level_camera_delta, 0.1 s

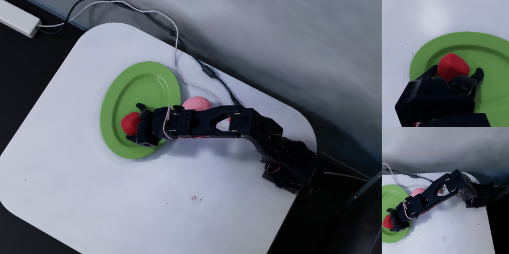R -126 1355 433, -63 76 13, 19 -1 98, 64. Camera 1382, 0 95 31, 100 0 0

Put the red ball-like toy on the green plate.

R501501498500500500501
